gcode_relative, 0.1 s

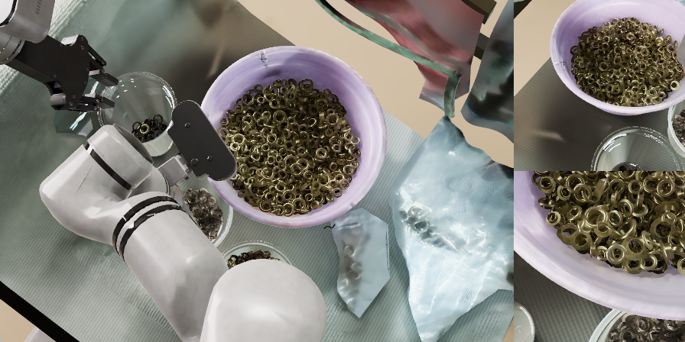R 276 0 43, 10 -3 -99, -34 -94 0, 7. L 331 141 195, 24 -40 -88, -87 -50 0, 25. Camera 227 -156 800, 20 14 -97, 57 -82 1

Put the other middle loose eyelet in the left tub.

T1 G91 G1 X-0.6 Y-0.2 Z7.6 A0.0 B0.0 C0.2 S19.8
T2 G91 G1 X0.0 Y0.0 Z0.0 A0.0 B0.0 C0.0 S25.7
